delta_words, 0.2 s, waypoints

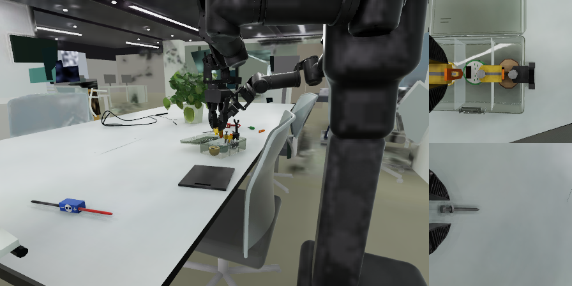R 5 264 1252, -69 71 -17, -24 0 97, 27. L 12 191 887, 2 100 0, 73 -1 -68, 24. Camera 297, 0 28 96, 100 1 0

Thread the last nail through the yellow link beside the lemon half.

R right 0 tipaway 0 open 1 L right 0 tipaway 0 close 12
